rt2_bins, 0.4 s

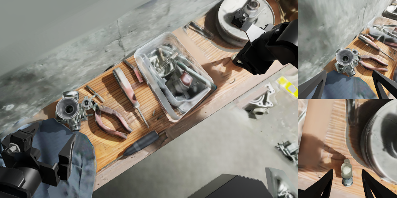R 490 -338 39, 33 11 -94, 30 -95 0, 49. L 552 137 124, 54 -65 -53, -77 -64 0, 79. Camera 391 10 691, 20 -13 -97, -55 -84 0

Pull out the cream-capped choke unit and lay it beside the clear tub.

0 124 127 148 128 126 129 109 128 128 128 128 128 128 51
